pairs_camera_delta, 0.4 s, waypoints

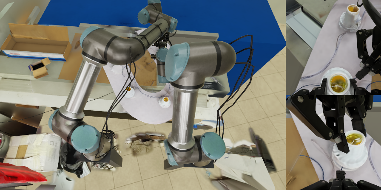R 119 -270 1160, 3 -17 98, 100 8 -2, 1. L 145 -340 1154, 26 72 65, -77 56 -32, 43. Camera 942, 2 -46 -89

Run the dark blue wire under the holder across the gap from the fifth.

R: position x=+0 y=+0 z=+0 grip=-1 | L: position x=+0 y=+2 z=+4 rotation rx=+0.1 ry=+0.1 rz=+0.0 grip=-40
